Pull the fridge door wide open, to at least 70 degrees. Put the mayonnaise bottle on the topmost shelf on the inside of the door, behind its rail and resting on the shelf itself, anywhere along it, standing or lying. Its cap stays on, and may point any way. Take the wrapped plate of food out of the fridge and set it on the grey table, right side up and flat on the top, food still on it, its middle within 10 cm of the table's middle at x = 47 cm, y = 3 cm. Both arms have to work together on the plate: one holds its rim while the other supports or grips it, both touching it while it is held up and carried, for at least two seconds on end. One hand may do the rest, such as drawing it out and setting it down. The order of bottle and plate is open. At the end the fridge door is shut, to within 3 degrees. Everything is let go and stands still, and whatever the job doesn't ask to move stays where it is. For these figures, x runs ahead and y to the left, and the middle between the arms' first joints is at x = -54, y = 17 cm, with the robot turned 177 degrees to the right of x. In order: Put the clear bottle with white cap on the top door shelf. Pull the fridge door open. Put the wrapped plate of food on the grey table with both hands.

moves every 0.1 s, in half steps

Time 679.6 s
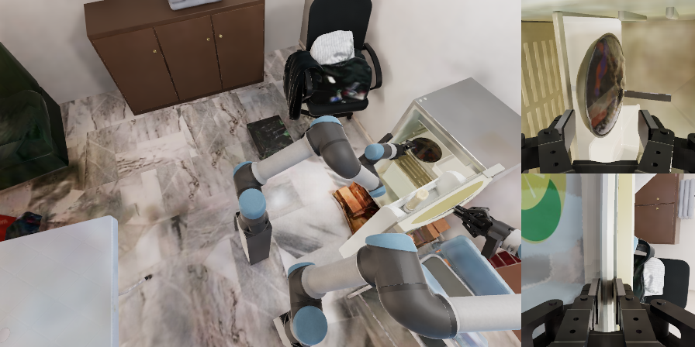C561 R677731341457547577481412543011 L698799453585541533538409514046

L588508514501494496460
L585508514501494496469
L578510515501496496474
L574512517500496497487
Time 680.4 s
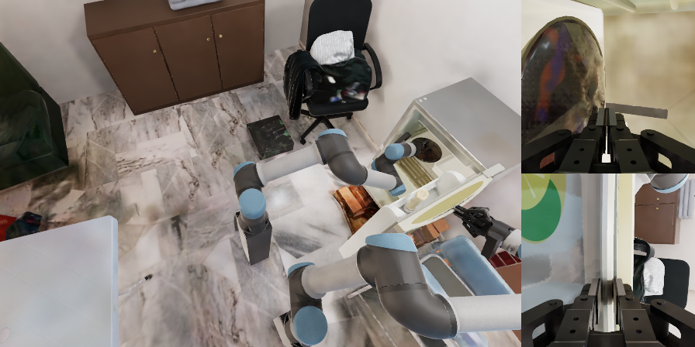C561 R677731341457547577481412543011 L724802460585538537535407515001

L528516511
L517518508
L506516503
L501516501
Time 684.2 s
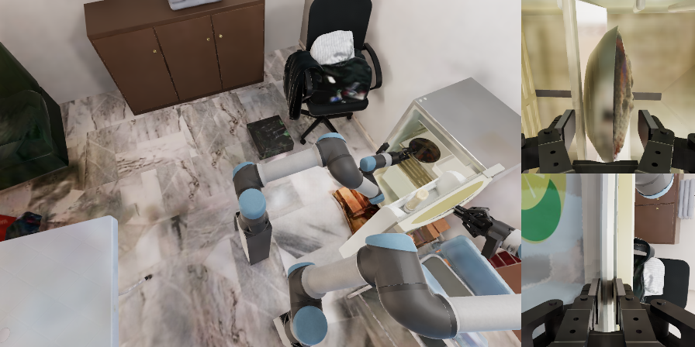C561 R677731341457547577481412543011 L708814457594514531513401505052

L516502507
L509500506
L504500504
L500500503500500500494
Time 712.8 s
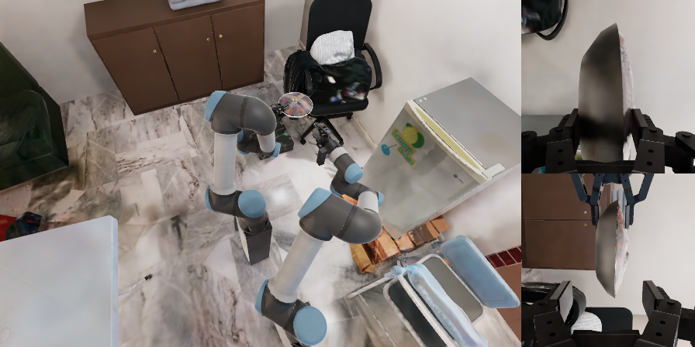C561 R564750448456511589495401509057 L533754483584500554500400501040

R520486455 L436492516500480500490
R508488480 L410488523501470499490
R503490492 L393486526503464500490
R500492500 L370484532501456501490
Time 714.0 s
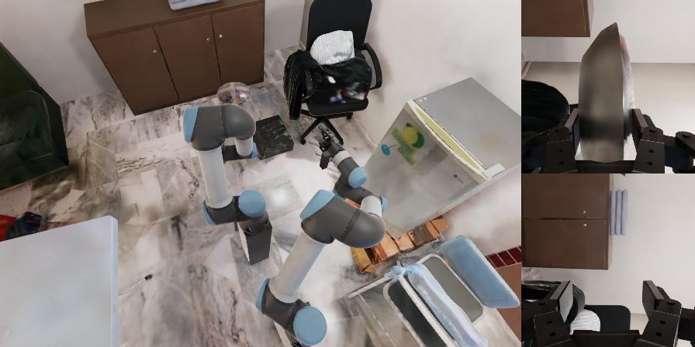C561 R566749444456510589494401509057 L460750492518501598500400501040

L336490461501452501490
L339492447500454500490
L340492443501456499490
L344494430503458500490
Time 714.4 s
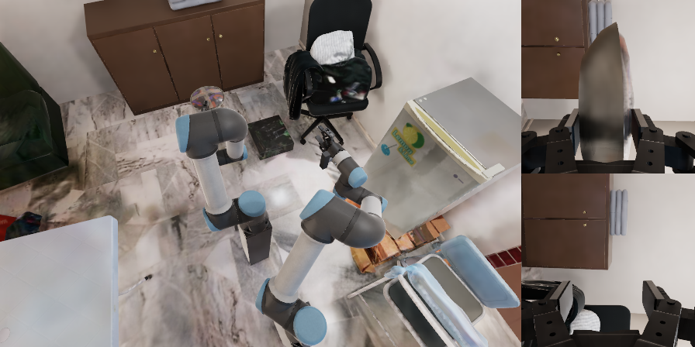C561 R566749444456510589494401509057 L431750483489501599499400501040

L347494424501458501490
L353496416500458500490
L355496410500458500490
L361494402501460501490
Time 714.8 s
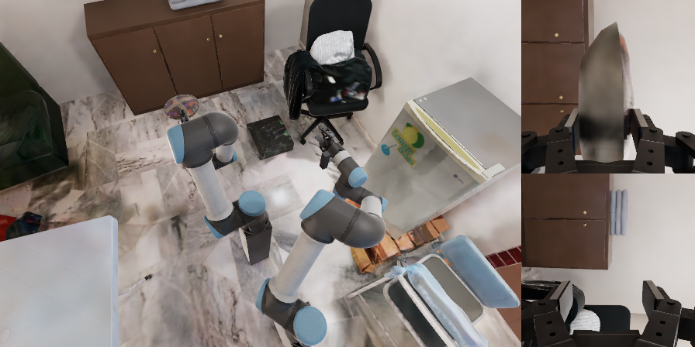C561 R566749444456510589494401509057 L404750467464501593499400501040

L367494396501460501490
L374494389501462501490
L375496385500462500490
L381496379500462500490
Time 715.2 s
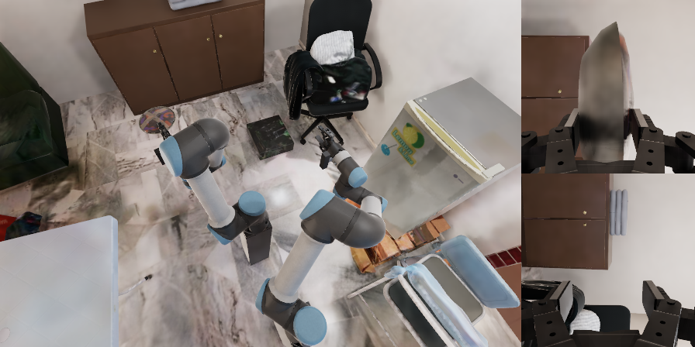C561 R566749444456510589494401509057 L381750447443501582500400501040

L383498376500462500490
L391498372501464501490
L391500369501464501490
L398500365500464500490
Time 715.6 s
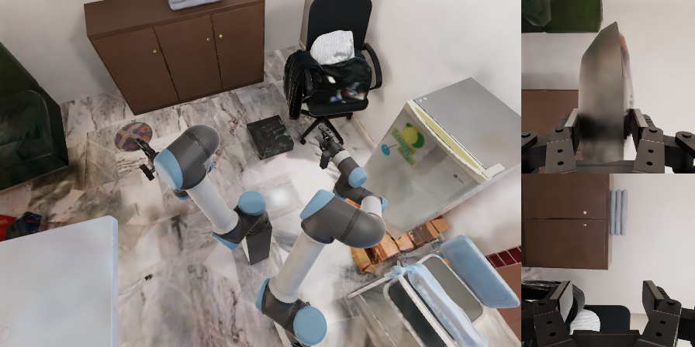C561 R566749444456510589494401509057 L362750424426501567500400501040

L400500362500464500490
L406502359500464500490
L407504358501464501490
L413504355500464500490
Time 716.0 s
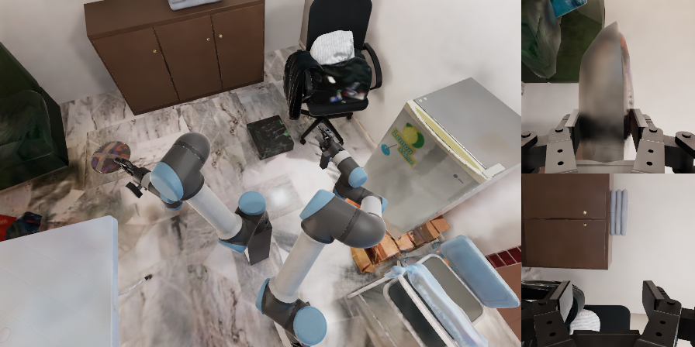C561 R566749444456510589494401509057 L345751398413501548499400501040

L416504352500464500490
L422506349500466500490
L424508346500466500490
L430510343501468499490
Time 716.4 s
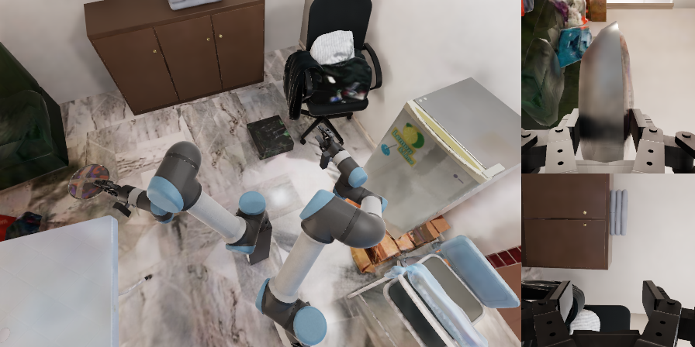C561 R566749444456510589494401509057 L331753371404501529499400501040

L433510343500468497490
L436512343501470496490
L439512343500472494490
L444514340500472494490
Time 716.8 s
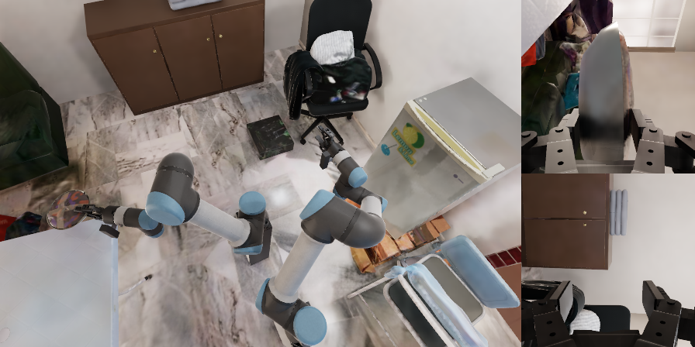C561 R566749444456510589494401509057 L320755343401504511496400500040

L448514339499472493490
L451516339500474492490
L453516340501476490490
L455518346501478490490
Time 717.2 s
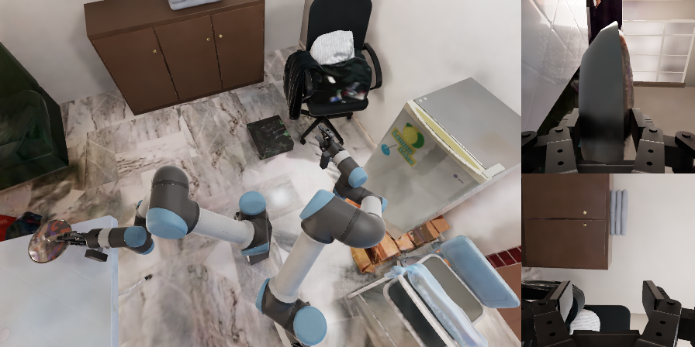C561 R566749444456510589494401509057 L311759315401510495490401499040

L458518352501478490490
L460520362501480490490
L460522367501480490490
L460524379503482489490
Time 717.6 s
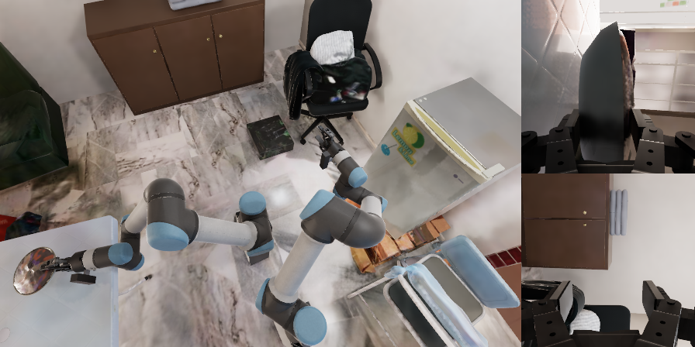C561 R566749444456510589494401509057 L303764290403517483483402497040

L460524384501482487490
L460524396501484487490
L461526403501484487490
L461528411504486487490
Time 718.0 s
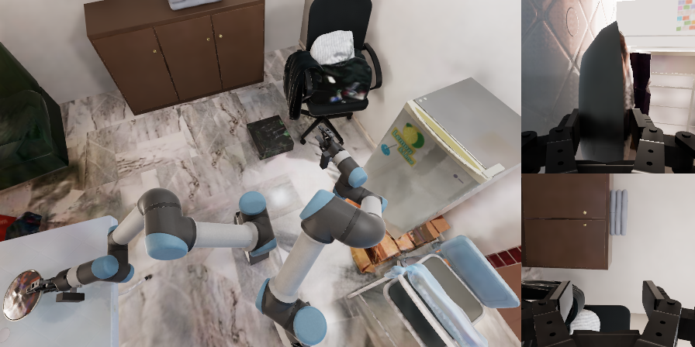C561 R566749444456510589494401509057 L296769273407526473475403493040

L461530414506486486490
L466528421506488486490
L470524428504488487490
L479516448503492492490
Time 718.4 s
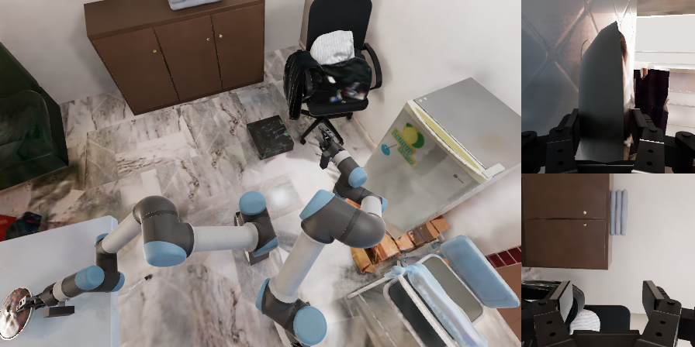C561 R566749444456510589494401509057 L290775260412535468467406489040

L484510462501494496490
L494502477
L497498486
L501494493
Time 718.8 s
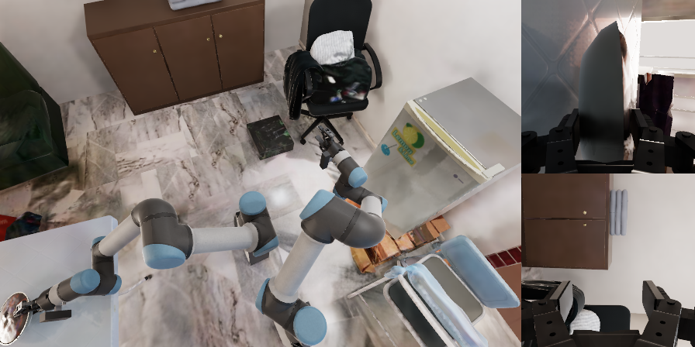C561 R566749444456510589494401509057 L288776257413536467466407488040

L501494493
L501494493
L500494494
L500496497
L500496497
hold
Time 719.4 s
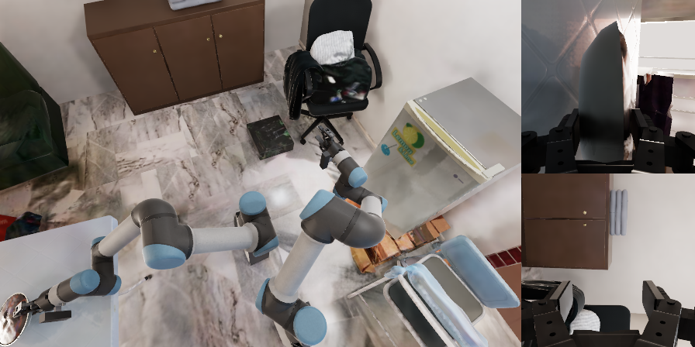C561 R566749444456510589494401509057 L288776256413536467466407488040

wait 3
L501502499
L504508496
L504514493
L504520493
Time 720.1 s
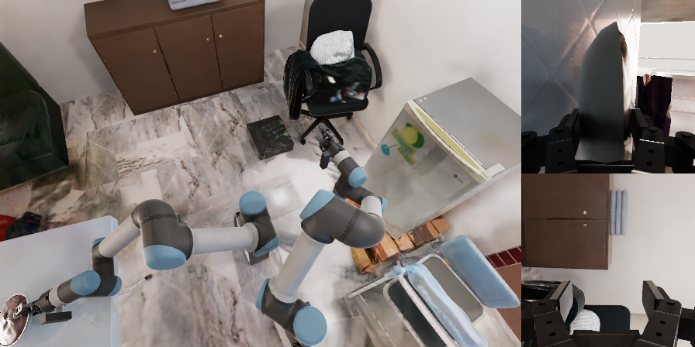C561 R566749444456510589494401509057 L289776255413536466467407487040

L506520494
L504518496
L503514497500500500514
L501512499501500499508
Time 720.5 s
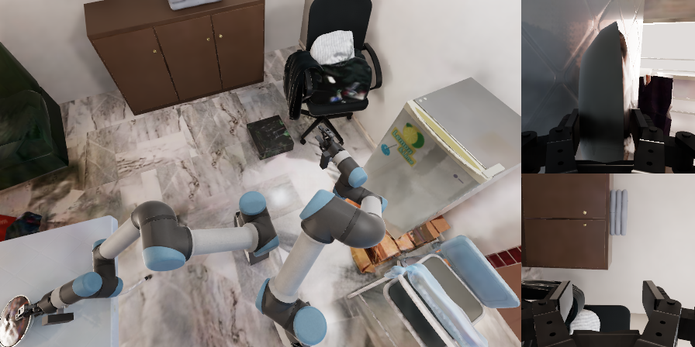C561 R566749444456510589494401509057 L289778254413536466467407487042

L503508500500500500508
L501506501
L501504501
L500508500
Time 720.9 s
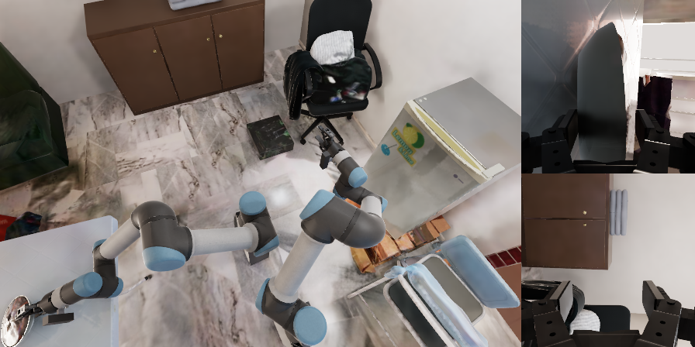C561 R566749444456510589494401509057 L289778254413535466467406487048

L500506500
L500506500
hold
hold
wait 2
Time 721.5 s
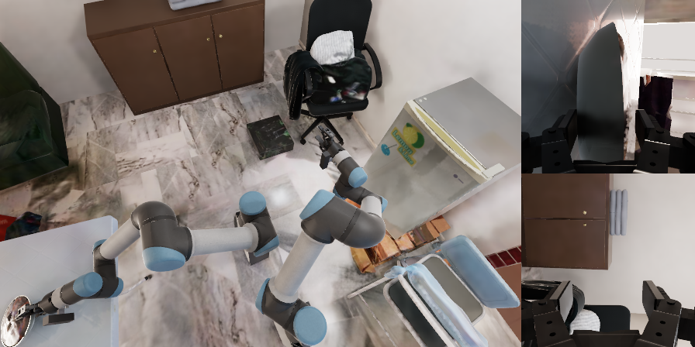C561 R566749444456510589494401509057 L289779254413536466467407487048

L501502501501500499512
L501500501501500499512
L500500500500500500525
L500494500499500501514
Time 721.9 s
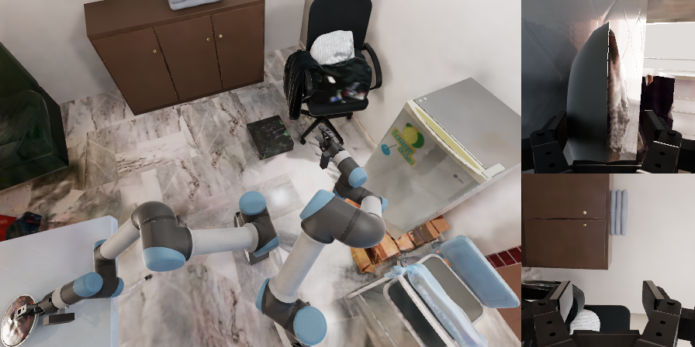C561 R566749444456510589494401509057 L289780254413536466466407487066

L500496500500500500525
L500498500500500500513
L500496500500500500512
L500494500
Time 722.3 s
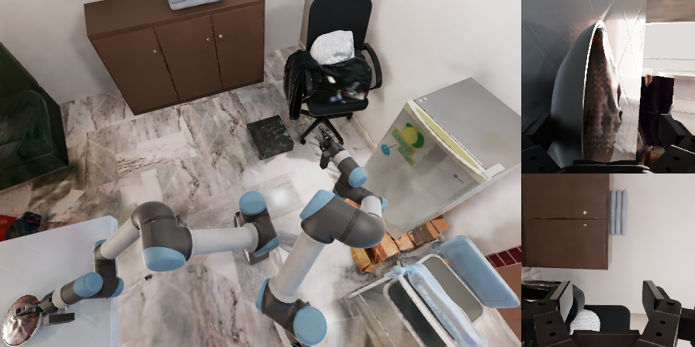C561 R566749444456510589494401509057 L289779254413536466466407487085

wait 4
L506498503
L510498504
L517498508
L520498508
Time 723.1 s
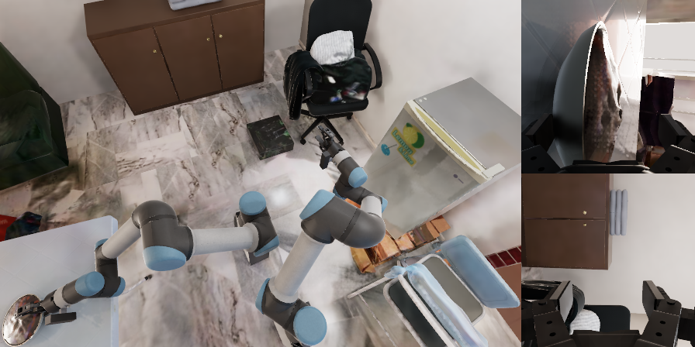C561 R566749444456510589494401509057 L292779255413536466466407487085

L528496511
L531494514
L548482520
L560472525
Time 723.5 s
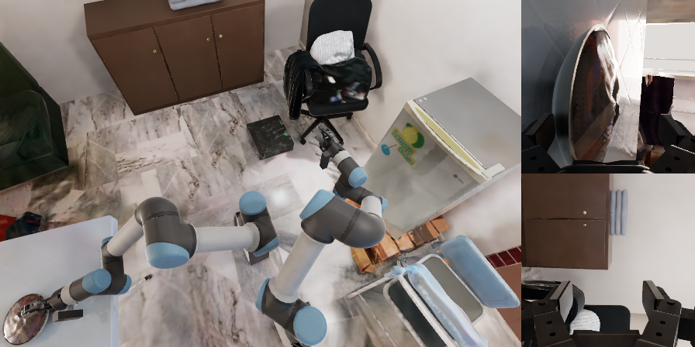C561 R566749444456510589494401509057 L299777258413536466466407487085

L569464529
L568462531
L554470525
L540478520
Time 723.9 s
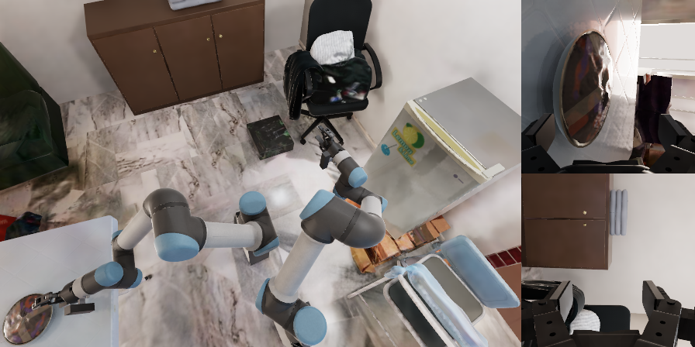C561 R566749444456510589494401509057 L310771262413536466466407487085

L518490510
L509496506
L499502501
L499502501
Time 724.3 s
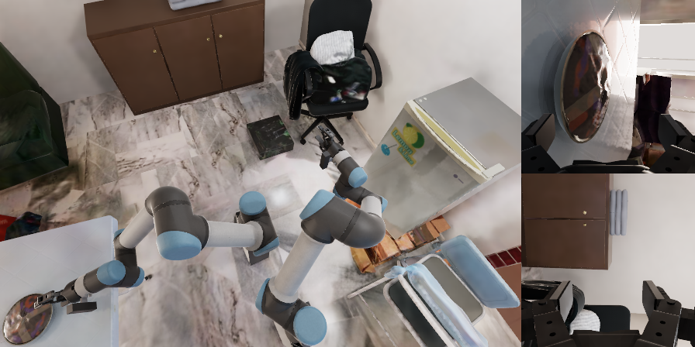C561 R566749444456510589494401509057 L312770263413536466466407487085

L499504501
L500504503
L500504503
L499504501
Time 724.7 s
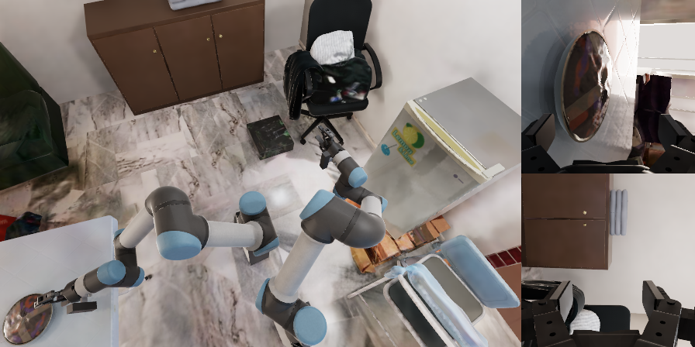C561 R566749444456510589494401509057 L312770263413536466466407487085

hold
hold
hold
hold
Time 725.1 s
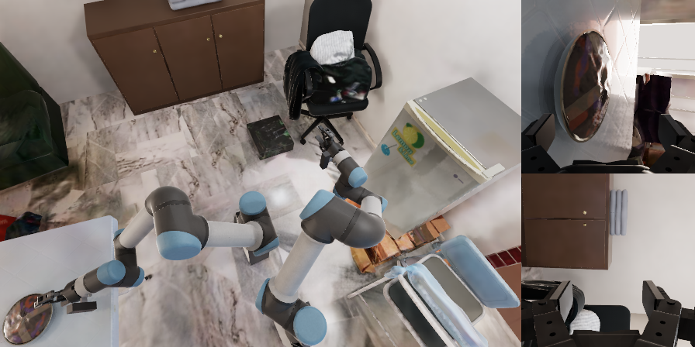C561 R566749444456510589494401509057 L312770263413536466466407487085

hold
hold
hold
hold
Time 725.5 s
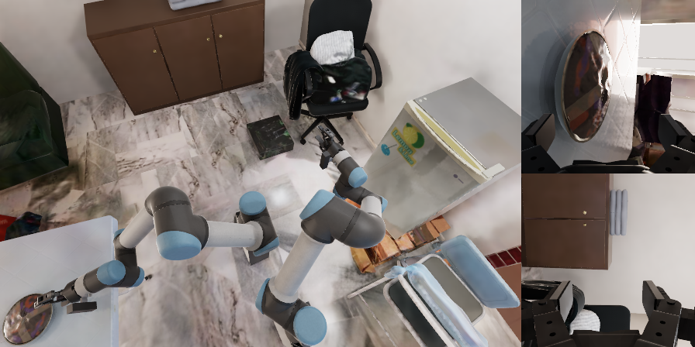C561 R566749444456510589494401509057 L312770263413536466466407487085

done
